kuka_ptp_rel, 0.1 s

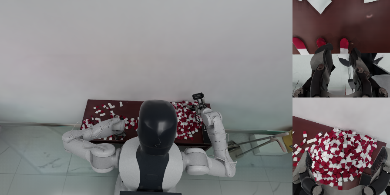R joints -85 -37 109 -126 -30 3 67, 457 -337 315, 79 23 -57, 30 -95 3, 120. L joints 40 -33 -12 -114 10 53 -60, 273 231 27, -1 0 -100, -1 -100 0, 33. Camera -186 40 1403, 53 -1 -85, 3 -100 3

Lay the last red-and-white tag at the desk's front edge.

L: PTP_REL {A1 -1.63, A2 3.16, A3 -0.80, A4 -1.11, A5 -0.70, A6 -2.98, A7 -2.06}
L: GRIP(33.3)
